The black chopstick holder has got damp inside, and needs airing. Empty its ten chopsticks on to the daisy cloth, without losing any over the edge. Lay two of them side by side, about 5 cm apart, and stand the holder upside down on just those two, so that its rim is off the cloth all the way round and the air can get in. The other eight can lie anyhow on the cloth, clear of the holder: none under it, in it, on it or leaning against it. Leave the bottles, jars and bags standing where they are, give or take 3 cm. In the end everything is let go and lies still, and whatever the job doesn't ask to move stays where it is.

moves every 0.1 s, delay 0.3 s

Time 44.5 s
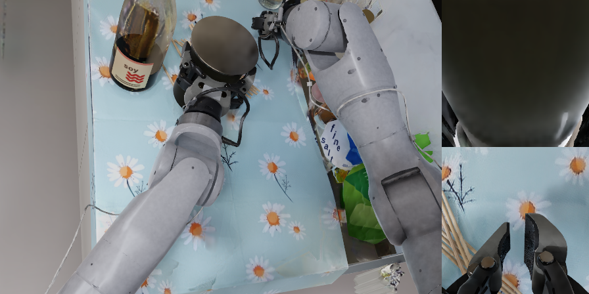C558 R579653403486576563598500520012e626616296 L552640367521503598402501521113e499648237

L499495501
L499496501
L500497501
L500497500
hold
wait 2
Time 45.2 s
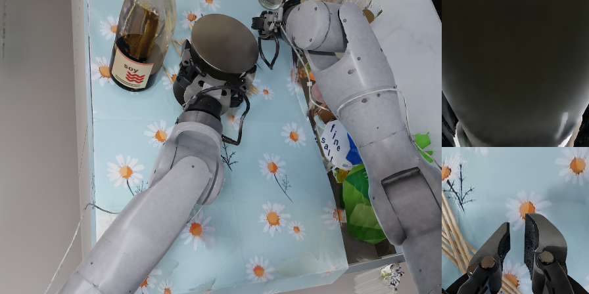C558 R579653403486576563598500521012e626616296 L552639367521503598402501521113e499648238

hold
L499502502
L498504504
L498505504
L500506503
L501504502
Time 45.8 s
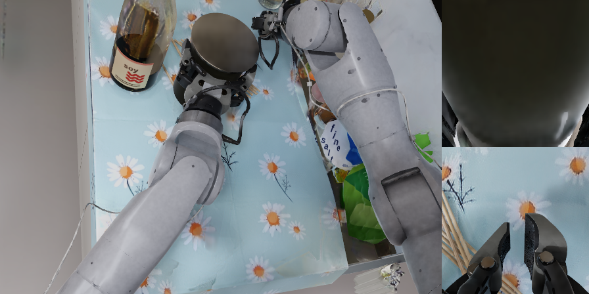C558 R579653403486576563598500521012e626616296 L551639368521502598402500521113e499648238

L501504501
L501504501
L501505501
L501505500
L501504500
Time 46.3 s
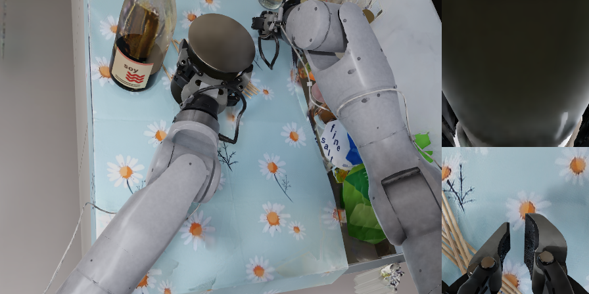C558 R579653403486576563598500521012e626616296 L551641369520502598402500520113e499648238

L501505500
L501505500
L501505499
L501505499
L501505499
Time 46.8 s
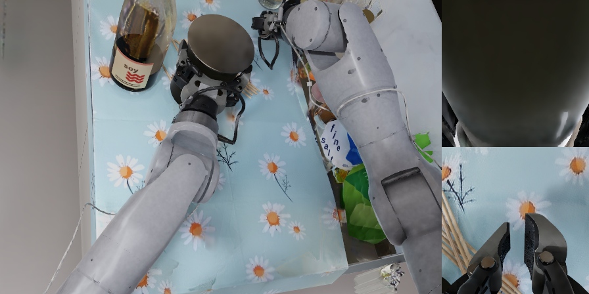C558 R579653403486576563598500521012e626616296 L551642369520501598402500520113e499648238

L501505499
L501505499
L501504500
L501504500
L500500500500500500490
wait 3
L501500500500500500514
L501500500500500500508
L501500499500500500506
hold
L499499497
L499499496
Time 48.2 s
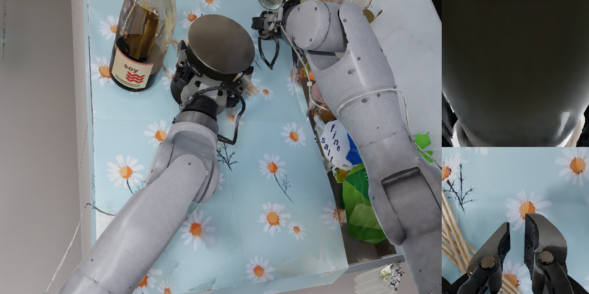C558 R579653403486576563598500521012e626616296 L551642369521501598402500521119e500648238

L498500489
L497500484
L495500475
L493499468
L491497460
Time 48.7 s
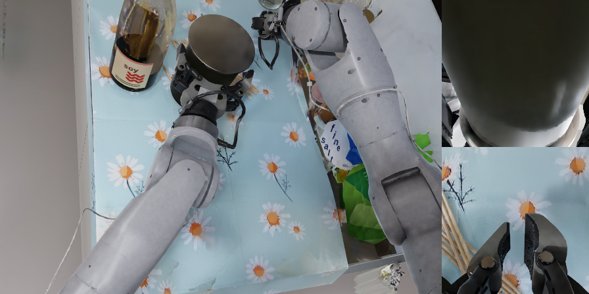C558 R579653403486576563598500521012e626616296 L550642365521501598402501521119e497649234

L490494455
L489491458
L489490463e489503466
L491491475e494501475
L493494484
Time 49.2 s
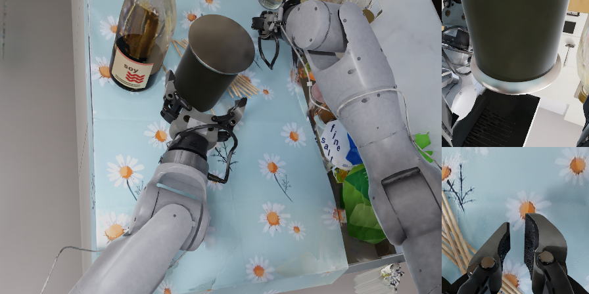C558 R579653403486576563598500521012e626616296 L545639346521501598402501521119e491652220

L495497493
L497499498
hold
hold
hold
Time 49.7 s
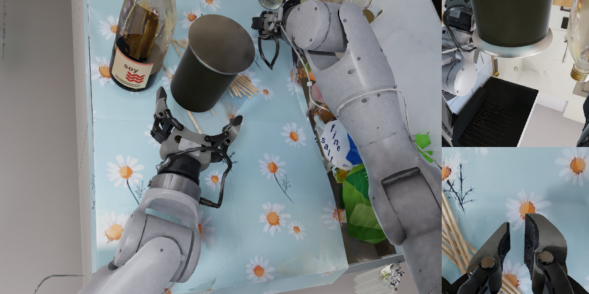C558 R579653403486576563598500521012e626616296 L543636339521501598402501521119e488653212

hold
hold
hold
hold
hold
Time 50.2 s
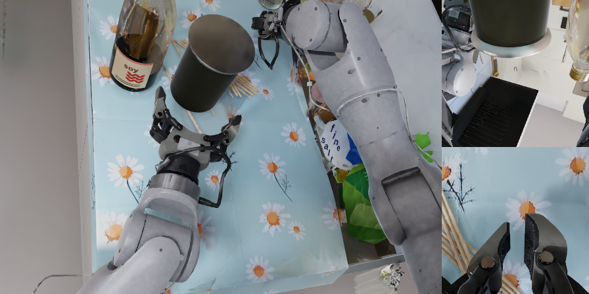C558 R579653403486576563598500521012e626616296 L542636339520501598402501520119e487653212

hold
hold
hold
hold
hold
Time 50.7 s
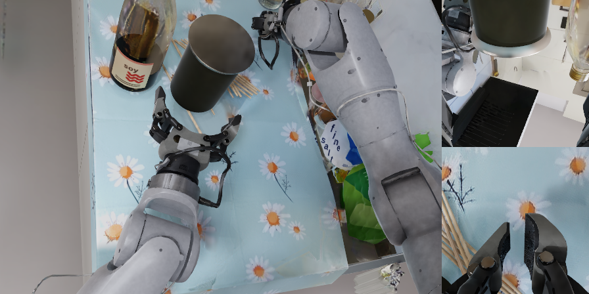C558 R579653403486576563598500521012e626616296 L542636339520501598402500520119e487653212

done
